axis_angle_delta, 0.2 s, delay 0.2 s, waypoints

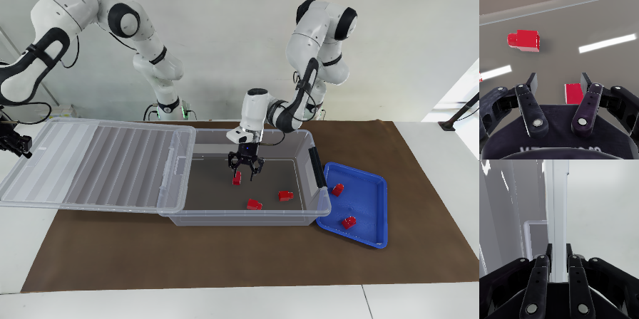R 535 -785 217, 1 -3 -100, -4 -100 3, 20. L 556 -15 86, 42 -13 -90, -25 -97 2, 64. Camera 1050 -68 864, -60 4 -80, 3 100 3

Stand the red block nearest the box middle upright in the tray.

right position: 0.0 0.1 0.0; rotation: -0.65 -0.52 0.56 0.1; gripper: 0.0
left position: -2.8 -2.3 -3.3; rotation: 0.47 0.16 0.87 1.6; gripper: 6.3
